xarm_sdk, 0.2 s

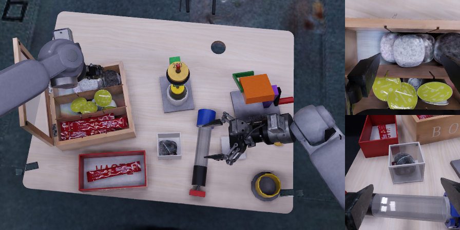R 418 -73 92, -11 85 -51, 99 13 0, 88. L 576 292 95, 25 7 -97, 28 -96 0, 75. Camera 169 -5 1165, 29 3 -96, 9 -100 0
right.set_servo_cartesian([418.5, -73.5, 92.2, -179.9, -59.2, 97.1])
right.set_gripper_position(845)
left.set_servo_cartesian([575.6, 291.5, 95.3, -179.9, -14.9, 16.5])
left.set_gripper_position(726)

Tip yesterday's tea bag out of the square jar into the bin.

right.set_servo_cartesian([418.4, -47.0, 93.5, -179.8, -62.7, 97.5])
right.set_gripper_position(848)
left.set_servo_cartesian([575.6, 291.4, 95.3, -179.9, -14.8, 16.5])
left.set_gripper_position(737)
